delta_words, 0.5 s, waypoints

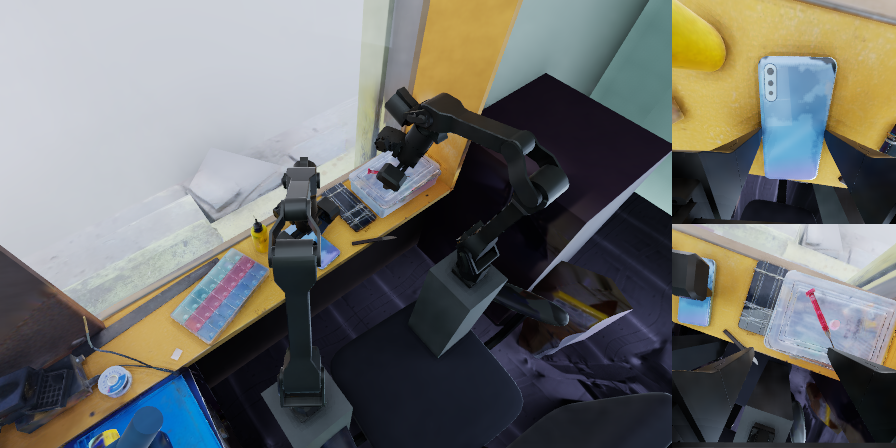R 153 760 693, -24 96 15, 55 1 84, 85. L -67 883 572, 1 100 1, 68 -2 73, 72. Camera 903, 0 82 58, 100 0 0

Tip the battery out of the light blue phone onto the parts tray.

R right 0 open 1 L up 12 away 1 tipaway 0 close 3
